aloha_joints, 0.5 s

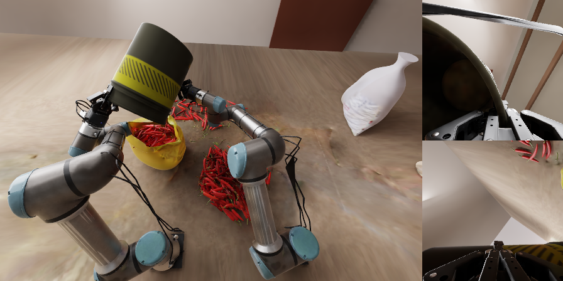R joints 108 -44 63 -199 -55 -36, 762 253 437, 59 81 -1, -65 47 -59, 0. L joints 114 -64 93 -263 -136 45, 533 473 578, 66 -49 57, -46 33 82, 8. Camera -75 68 985, 62 -1 -79, -2 -100 0
[1.992, -1.119, 1.616, -4.590, -2.374, 0.790, 0.09, 1.891, -0.765, 1.096, -3.468, -0.953, -0.631, 0.00]

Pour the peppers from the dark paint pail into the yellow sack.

[1.995, -1.118, 1.615, -4.594, -2.370, 0.780, 0.00, 1.895, -0.774, 1.093, -3.463, -0.959, -0.637, 0.00]
